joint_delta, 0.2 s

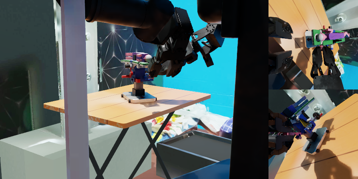R joints -59 -50 116 -138 151 -41 48, 295 -8 133, 67 54 -51, -72 29 -63, 8. L joints -29 62 -107 -146 51 6 71, 177 69 131, 64 -29 -71, -42 -91 0, 35. Camera -696 858 311, 78 -60 -20, -61 -79 0

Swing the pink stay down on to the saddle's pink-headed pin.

R516521516518530481534492 L500500500500500500500501
